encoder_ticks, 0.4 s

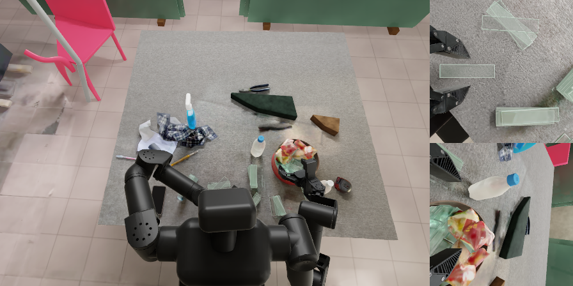R joints 25 -12 -32 -155 -4 72 43, 373 -330 176, 78 23 -58, 27 -96 -1, 108. L joints -76 23 -119 -136 133 7 79, 148 -9 45, 11 -9 -99, -63 -78 0, 51. Camera -6 12 1238, 41 2 -91, 2 -100 -2
2330,1910,1686,285,2007,2865,2534,108,1182,2307,692,498,3560,2124,2945,51

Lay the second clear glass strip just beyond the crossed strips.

2330,1910,1686,285,2007,2865,2534,108,1167,2299,672,505,3559,2111,2924,51
